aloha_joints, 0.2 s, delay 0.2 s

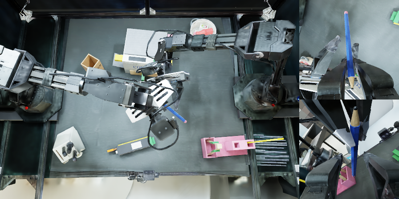R joints -19 23 9 74 102 -85, -85 -75 214, -99 -3 -12, 5 76 -65, 35. L joints -14 17 -21 12 71 41, -76 -45 250, 9 -42 -90, -51 76 -40, 10. Camera -236 -4 906, 25 0 -97, -1 -100 0
[-0.241, 0.294, -0.359, 0.209, 1.245, 0.720, 0.16, -0.329, 0.405, 0.158, 1.288, 1.788, -1.488, 0.59]

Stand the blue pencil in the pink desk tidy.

[-0.241, 0.294, -0.359, 0.209, 1.245, 0.720, 0.00, -0.322, 0.404, 0.174, 1.293, 1.779, -1.499, 0.58]
